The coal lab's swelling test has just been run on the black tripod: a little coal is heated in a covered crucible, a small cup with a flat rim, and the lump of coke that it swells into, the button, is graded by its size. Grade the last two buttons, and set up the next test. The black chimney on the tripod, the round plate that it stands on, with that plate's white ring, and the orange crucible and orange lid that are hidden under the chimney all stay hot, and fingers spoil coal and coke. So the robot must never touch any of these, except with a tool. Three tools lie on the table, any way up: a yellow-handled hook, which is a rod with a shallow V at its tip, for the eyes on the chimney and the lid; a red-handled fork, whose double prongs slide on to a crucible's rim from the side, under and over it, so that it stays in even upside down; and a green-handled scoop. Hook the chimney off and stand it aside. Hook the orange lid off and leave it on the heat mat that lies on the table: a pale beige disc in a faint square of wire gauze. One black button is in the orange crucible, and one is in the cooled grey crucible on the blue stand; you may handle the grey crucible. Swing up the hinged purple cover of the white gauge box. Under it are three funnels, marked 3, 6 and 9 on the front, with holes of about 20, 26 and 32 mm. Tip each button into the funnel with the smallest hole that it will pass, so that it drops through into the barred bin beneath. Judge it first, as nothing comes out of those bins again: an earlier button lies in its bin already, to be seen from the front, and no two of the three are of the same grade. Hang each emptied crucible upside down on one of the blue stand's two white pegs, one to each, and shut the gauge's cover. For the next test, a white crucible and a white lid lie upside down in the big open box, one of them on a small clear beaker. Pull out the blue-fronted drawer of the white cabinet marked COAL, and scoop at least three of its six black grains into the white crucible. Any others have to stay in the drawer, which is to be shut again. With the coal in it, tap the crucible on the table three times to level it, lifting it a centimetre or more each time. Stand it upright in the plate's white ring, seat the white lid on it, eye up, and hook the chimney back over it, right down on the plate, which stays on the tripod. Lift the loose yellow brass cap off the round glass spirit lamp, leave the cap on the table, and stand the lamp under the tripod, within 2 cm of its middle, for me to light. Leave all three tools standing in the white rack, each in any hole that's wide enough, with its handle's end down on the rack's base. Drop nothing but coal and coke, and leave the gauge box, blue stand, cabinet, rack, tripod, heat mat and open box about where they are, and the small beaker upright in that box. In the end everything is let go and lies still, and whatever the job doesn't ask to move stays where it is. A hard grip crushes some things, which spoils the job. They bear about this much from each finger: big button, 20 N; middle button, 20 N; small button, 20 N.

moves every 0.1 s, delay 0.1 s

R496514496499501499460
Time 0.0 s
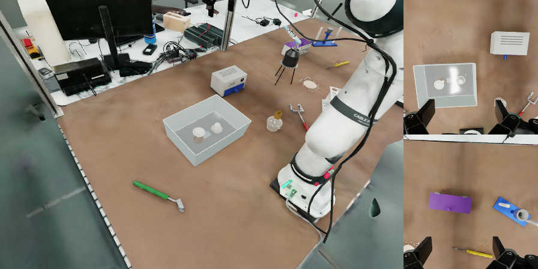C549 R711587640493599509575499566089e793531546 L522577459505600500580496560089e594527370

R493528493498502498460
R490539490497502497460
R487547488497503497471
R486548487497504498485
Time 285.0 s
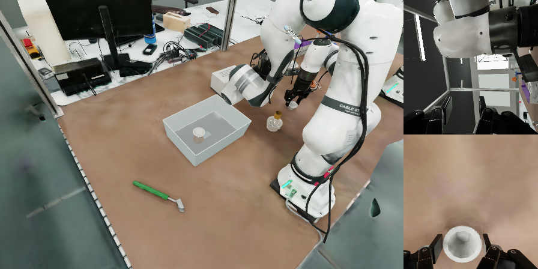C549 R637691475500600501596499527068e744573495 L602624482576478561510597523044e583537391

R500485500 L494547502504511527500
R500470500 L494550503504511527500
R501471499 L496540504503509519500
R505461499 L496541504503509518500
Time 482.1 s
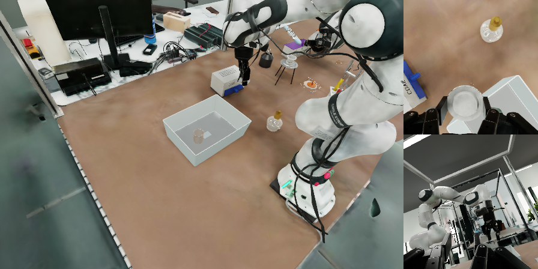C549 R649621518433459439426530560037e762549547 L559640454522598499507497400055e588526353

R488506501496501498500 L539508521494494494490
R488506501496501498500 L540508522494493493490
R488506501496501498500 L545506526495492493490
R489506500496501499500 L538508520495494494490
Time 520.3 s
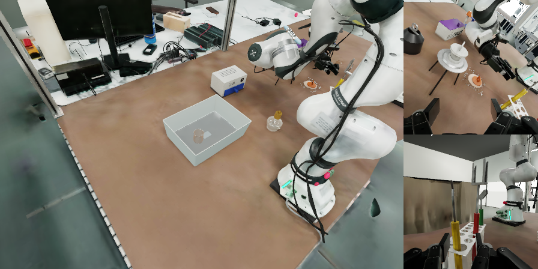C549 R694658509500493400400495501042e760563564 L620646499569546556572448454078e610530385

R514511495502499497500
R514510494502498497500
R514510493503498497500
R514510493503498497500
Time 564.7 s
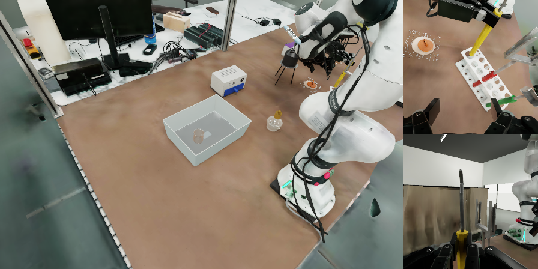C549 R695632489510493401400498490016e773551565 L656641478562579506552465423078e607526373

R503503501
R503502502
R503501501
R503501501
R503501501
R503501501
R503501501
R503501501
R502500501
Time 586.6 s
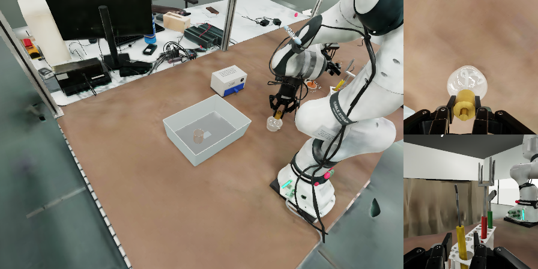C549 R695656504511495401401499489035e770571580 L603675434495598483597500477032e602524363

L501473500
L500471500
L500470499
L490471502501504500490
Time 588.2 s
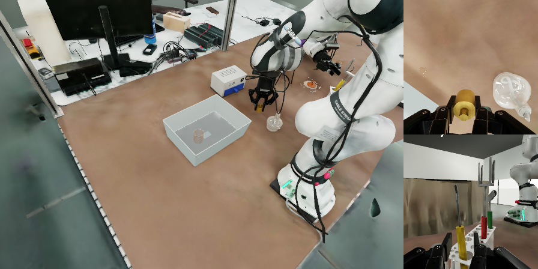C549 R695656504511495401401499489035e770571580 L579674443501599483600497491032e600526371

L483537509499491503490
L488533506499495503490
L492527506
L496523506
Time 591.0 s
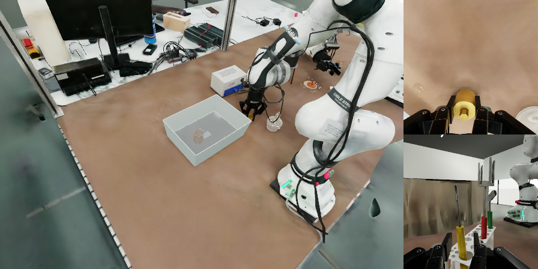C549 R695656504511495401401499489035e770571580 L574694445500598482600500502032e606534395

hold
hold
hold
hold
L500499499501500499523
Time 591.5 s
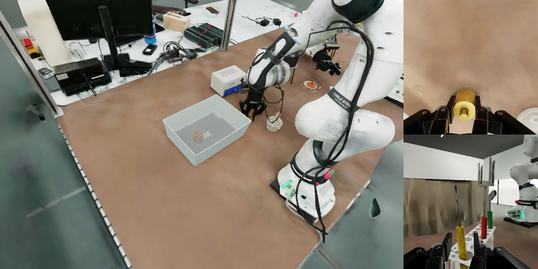C549 R695656504511495401401499489035e770571580 L574694445500598482600501502032e606534395

L500499499500500499523
L500499499500500500523
L501499499500500500515
hold
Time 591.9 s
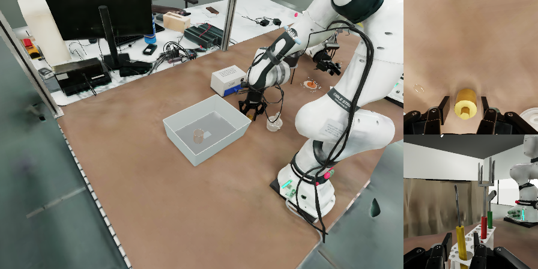C549 R695656504511495401401499489035e770571580 L574694445500598482600500502055e606534395

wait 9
L501485502
L501471504
L503454505500497500500
L505440504500494499500
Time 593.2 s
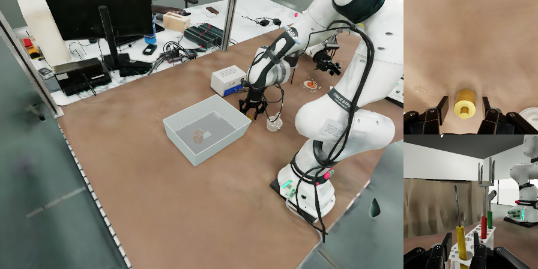C549 R695656504511495401401499489035e770571580 L574691447500598483600500502054e605533391

L512435499500486498500
L517436493500480498500
L521442488500475498500
L523447484500474499500
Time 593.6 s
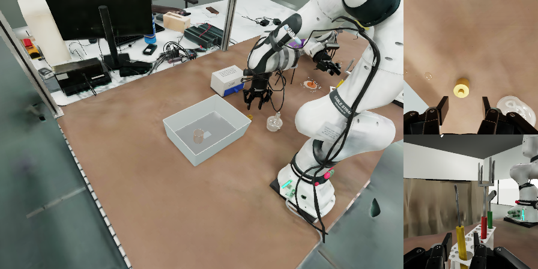C549 R695656504511495401401499489035e770571580 L577676449504599483599499515054e603528379

L524455482501473501500
L525461481501473503500
L526467481502473505500
L526471481502474507500
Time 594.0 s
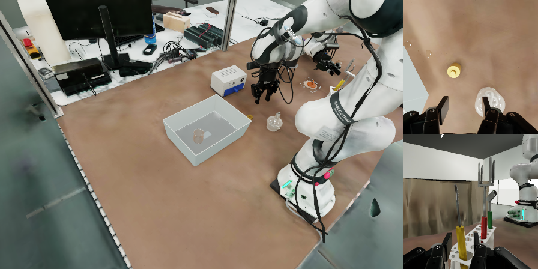C549 R695656504511495401401499489035e770571580 L584664447508599486591499542054e599525363

L523475481503475509500
L520477481504475511500
L518481481505475512500
L517483482506476514500
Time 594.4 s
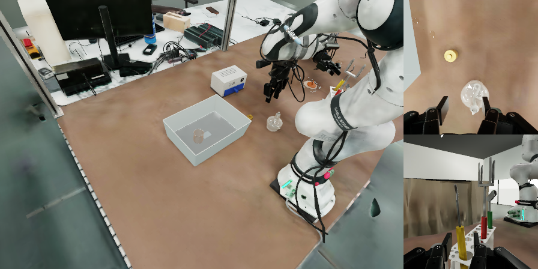C549 R695656504511495401401499489035e770571580 L593658444503600491577504563054e598525351

L515487483507477515500
L514490485508477517500
L513495486509478518500
L512498488511479518500
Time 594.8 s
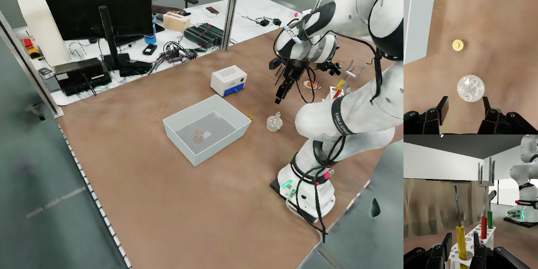C549 R695656504511495401401499489035e770571580 L601655439489599495557510582054e601525342

L510502489512480519500
L509504490513481519500
L507506491513483518500
L505506493512486516500
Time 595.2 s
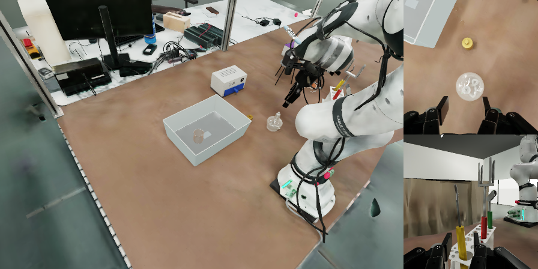C549 R695656504511495401401499489035e770571580 L606657436474597501541510591054e605526339

L503505495511488514500
L498502498508492510500
L497502500507493509500
L497502501507494508500
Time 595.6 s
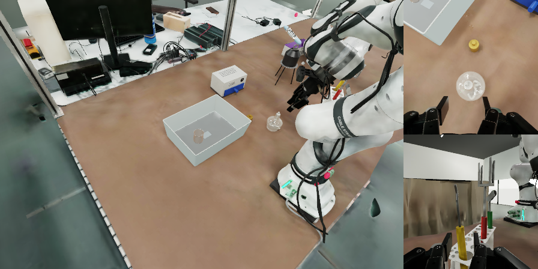C549 R695656504511495401401499489035e770571580 L609659434463593505529506596054e609526338

L498503501507493509500
L500505500506493509500
L501506500506493509500
L499505501504495507500
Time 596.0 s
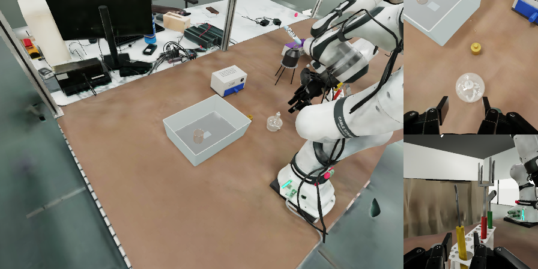C549 R695656504511495401401499489035e770571580 L610660433457590509523501597054e612526338

L497504502502497506500
L495502503501498504500
L494500504500498504500
L494499504500499503500
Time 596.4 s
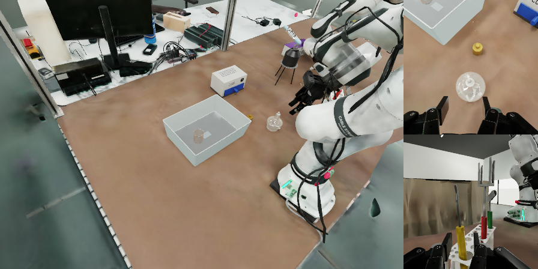C549 R695656504511495401401499490035e770571580 L611661432454588509520500598054e613526339

L495499504500499503500
L495499505500499503500
L495499505500499503500
L495499505500499503500
L495499505500499503500
L495499505500499503500
L496499504
L498499503
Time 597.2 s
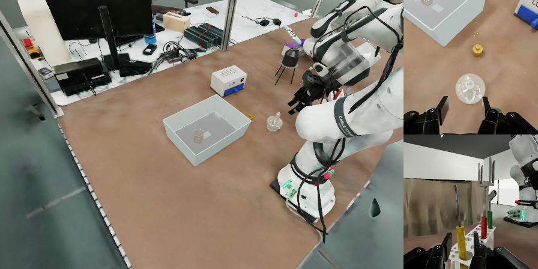C549 R695656504511495401401499490035e770571580 L610661433452587509519500598054e613526340

L499499502
hold
hold
hold
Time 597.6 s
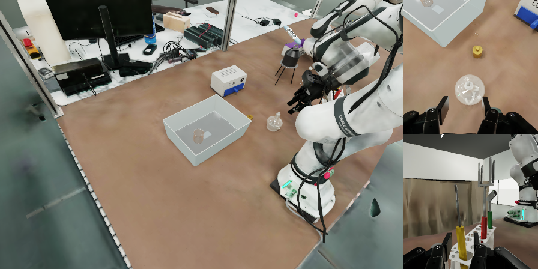C549 R695656504511495401401499490035e770571580 L610661433452587509519500598054e613525342

hold
hold
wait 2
L495509501
L490519503
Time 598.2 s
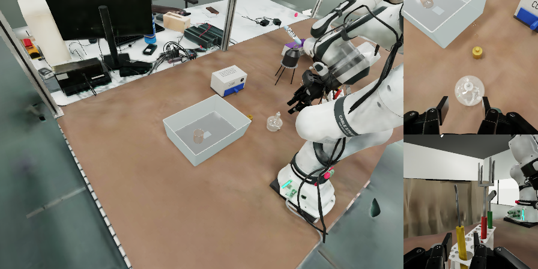C549 R695656504511495401401499490035e770571580 L610661434451587509519500598054e614525342

L486527503
L488532503
L494528501
L497525500500500497500
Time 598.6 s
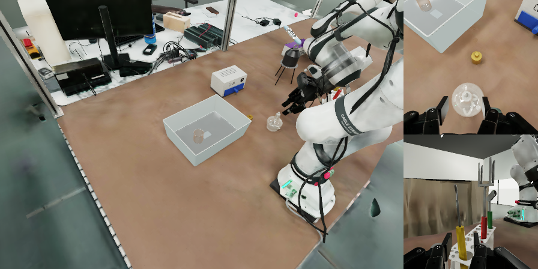C549 R695656504511495401401499490035e770571580 L605666435449585509518501598054e614525348

L498520501
L500514502
L500512502
L501511502501501497500
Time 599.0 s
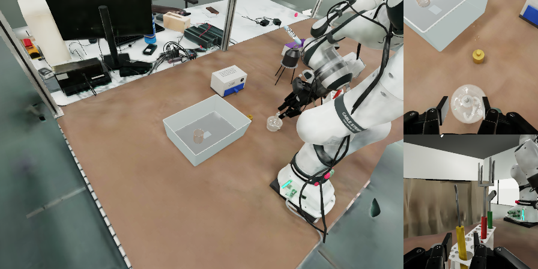C549 R695656504511495401401499490035e770571580 L602672435449586508518501598054e614524356

L501511502501501497500
L501512502
L500513501
L500513501
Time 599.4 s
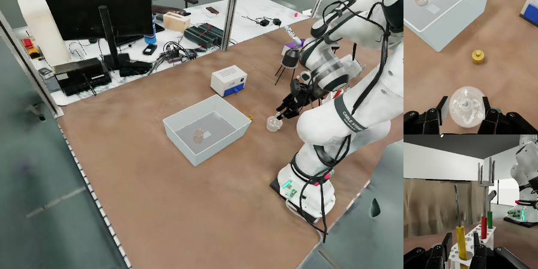C549 R695656504511495401401499490035e770571580 L601674435449585509519501598054e614524359

L502511501
L504508501500500497500
L505505501
L505504501
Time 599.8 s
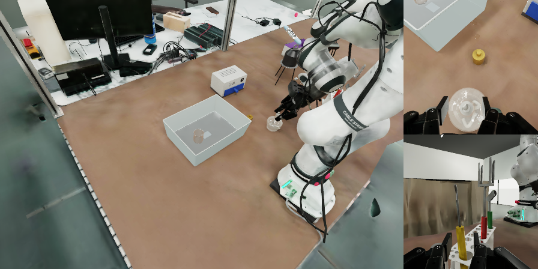C549 R695656504511495401401499490035e770571580 L600676435449586509518501598054e614524361

L504503501
L504503500
L504503500
L504503500
L504503500
L504503499
L502502499
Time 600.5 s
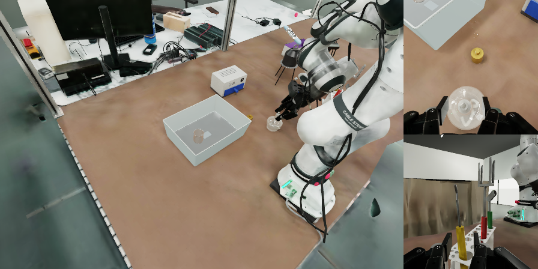C549 R695656504511495401401499490035e770571580 L601676436450586509519500598054e613524362

L501502498
L500501498
L500501498
L500501498
L500501498
L500501498
L500501498
L500501498
L499501498
L499500498500500500460
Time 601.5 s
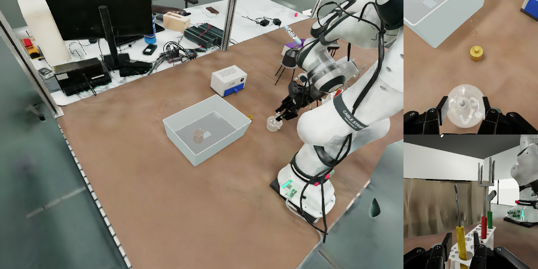C549 R695656504511495401401499490035e770571580 L602676436451587509519500598054e613525362

L499500498500500500460
L499500498500500500460
L499500498500500500463
L499500498500500500477
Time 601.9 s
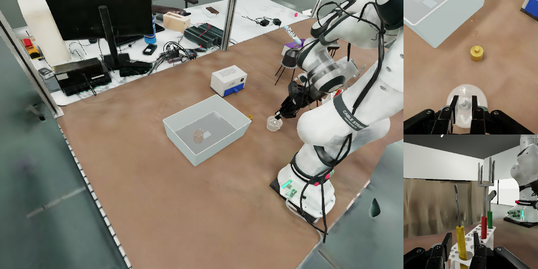C549 R695656504511495401401499490035e770571580 L602676436451587509519500598023e613524362

L499500498500500500477
L499500498500500500477
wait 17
L500488498
L500477498
L496471507500506500490
L492465517500513500490
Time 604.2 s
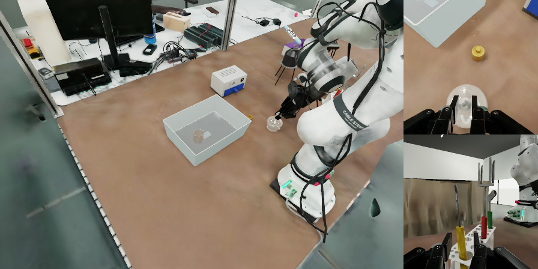C549 R695656504511495401401499490035e770571580 L601676435452587508519501598023e613524361

L497468532501517501490
L505476541502519500490
L511483543502518501490
L515487549501517501490
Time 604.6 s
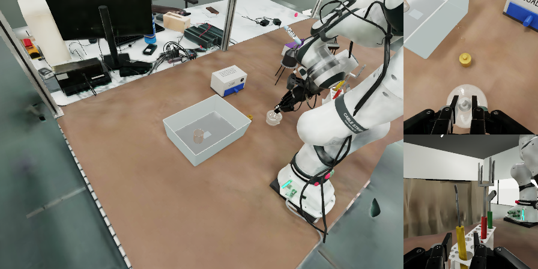C549 R695656504511495401401499490035e770571580 L601670442454587516533500595023e613524356

L518491553500517501490
L521495558499517501490
L517498547498513501490
L519500547498512501490
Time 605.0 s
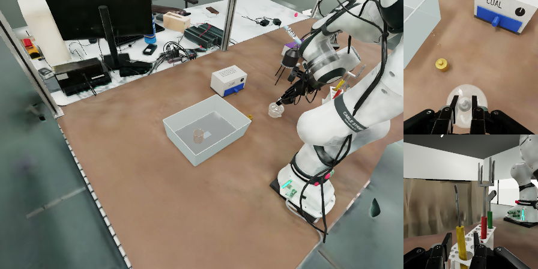C549 R695656504511495401401499490035e770571580 L605667453456587525547498588023e613524360

L522500549498513501490
L525499555499515501490
L522498546499512501490
L524498547499512501490
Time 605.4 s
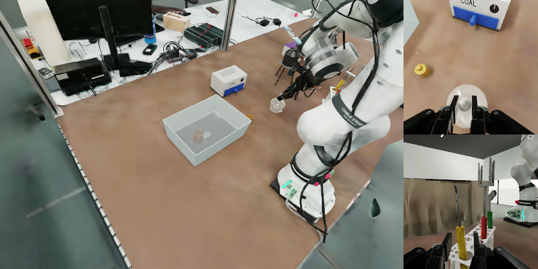C549 R695656504511495401401499490035e770571580 L609668463459587529556499583023e612525369

L527498549499513501490
L530497554500515501490
L526497545500512501490
L527498546500511501490
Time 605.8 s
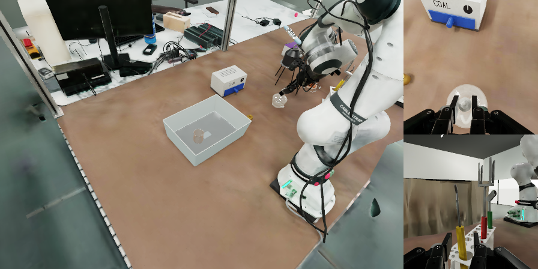C549 R695656504511495401401499490035e770571580 L615668473463587533565499576023e611527376

L528498548499512501490
L531497554500513501490
L526497546500511501490
L527498547500511501490
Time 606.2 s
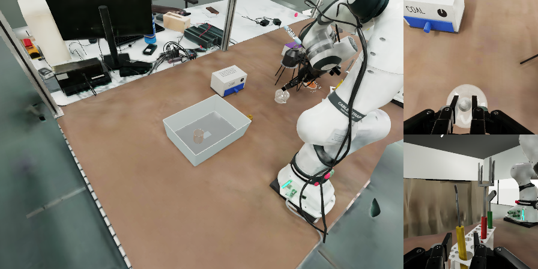C549 R695656504511495401401499490035e770571580 L621668483466587536572500569023e611529383

L529498548500511501490
L532497553500513501490
L527497545500510501490
L528498546500510501490
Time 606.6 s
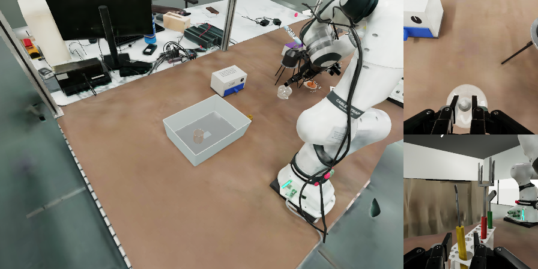C549 R695656504511495401401499490035e770571580 L628668494470587539579500561023e611532390

L529498548500511501490
L532497553500512501490
L527497544500509500490
L528499545500509500490
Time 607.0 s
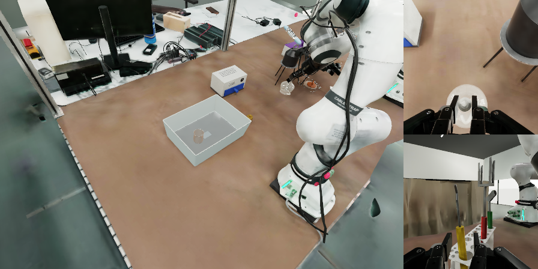C549 R695656504511495401401499490035e770571580 L634668504473587542585500553023e611536397

L528501544500509500490
L529501544500509500490
L527500540500508500490
L522506531500506500490e501518524
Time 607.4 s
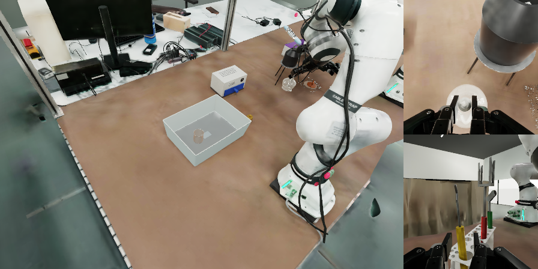C549 R695656504511495401401499490035e770571580 L638669511476587544588500547023e612539402

L517511523500504500490e501517521
L513513517
L512510515
L511507514
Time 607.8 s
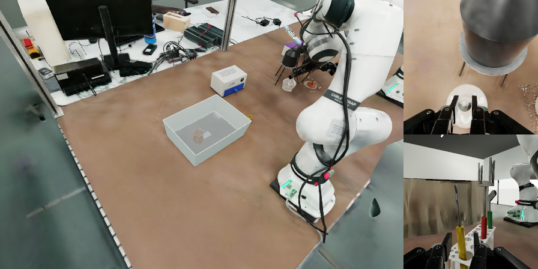C549 R695656504511495401401499490035e770571580 L641673515477587544590501544023e612543407

L511505515
L510503514
L510503514
L509504514
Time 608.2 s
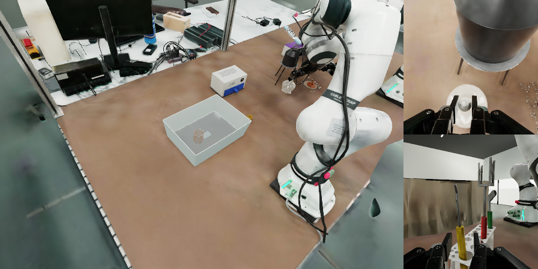C549 R695656504511495401401499490035e770571580 L641676515478587543590502543023e612544409

L509502514
L509501513
L509501512
L509501511
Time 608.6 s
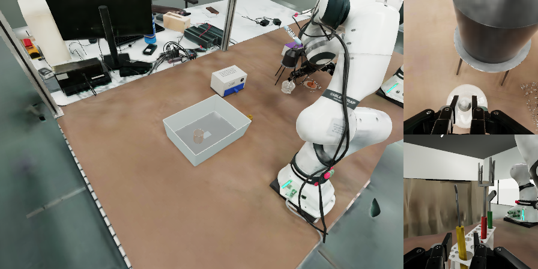C549 R695656504511495401401499490035e770571580 L641677515478587544590501543023e612545409

L509501511
L509501511
L509501511
L509501511
L508501510
L506500508
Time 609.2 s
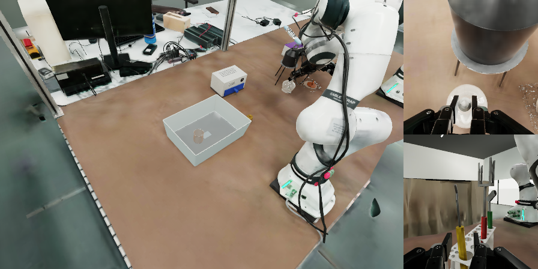C549 R695656504511495401401499490035e770571580 L642677517478587545590500543023e612545410

L503500504
hold
L498500498
L497500498
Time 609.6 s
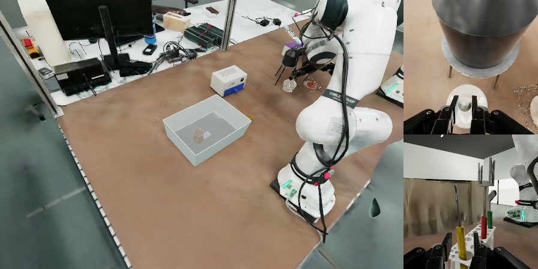C549 R695656504511495401401499490035e770571580 L644677519479587545590499543023e613547411

L497500497
L497500497
L497500497
L497500497
L497500497
L497500497
L497500497
L497500497499499501525
L497500497499499501525
L498500497499499501525
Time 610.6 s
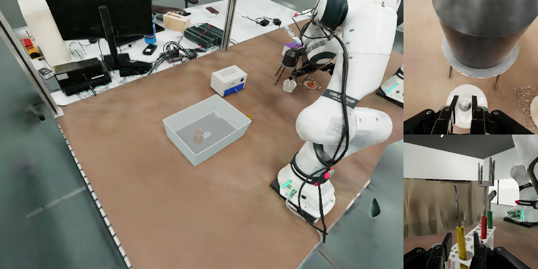C549 R695656504511495401401499490035e770571580 L644677519478587545590500543032e613547411

L500500498499500500517
L501498499500500499505
L502498499
L502497499
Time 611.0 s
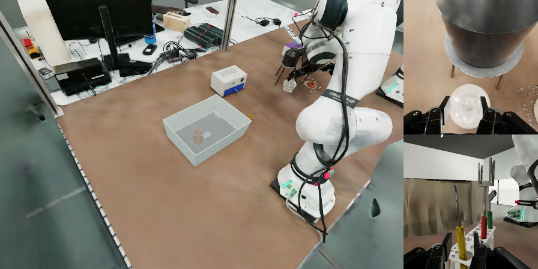C549 R695656504511495401401499490035e770571580 L643677518478587545590501544048e613547411

L502497499
L502497499
L502497499
L502497499
L502497499
L502497499
L502497499
L504487494
L507477489
L509470478502503500488
L510467467503505501488
L509474455506509503488
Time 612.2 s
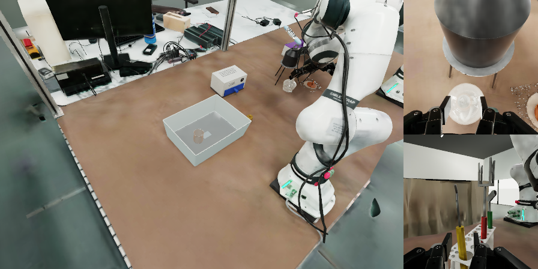C549 R695656504511495401401499490036e770571580 L646673517479586546591499542042e613544409

L508482447510512505500
L505489452509511505500
L504497451510512505500
L504500454511513505500
